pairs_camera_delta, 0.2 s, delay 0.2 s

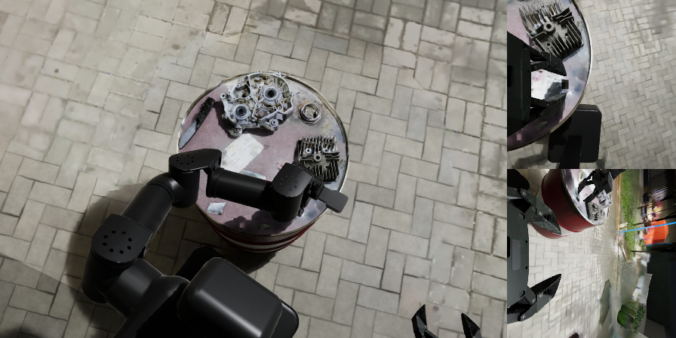R 483 347 1056, 18 -62 77, 98 21 -6, 95. L 164 108 1302, 15 35 93, -51 83 -23, 46. Camera 1320, 0 -27 -96

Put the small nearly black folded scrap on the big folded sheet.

L: position x=-4 y=+5 z=+24 rotation rx=-0.1 ry=-0.3 rz=-0.2 grip=-6
